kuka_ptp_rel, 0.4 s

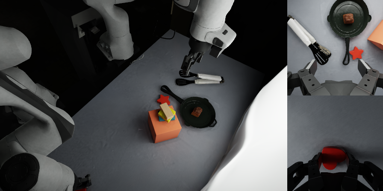R joints -23 13 10 -157 -11 170 -17, 382 -320 23, 1 0 -100, -51 -86 0, 49. L joints -33 -16 35 -150 13 136 -55, 415 259 196, 0 -1 -100, 4 -100 1, 82. Camera 585 -200 701, -36 39 -84, 73 68 0

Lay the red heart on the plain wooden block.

R: PTP_REL {A1 1.18, A2 -7.39, A3 5.81, A4 -0.82, A5 6.52, A6 -6.38, A7 0.66}
R: GRIP(8.7)
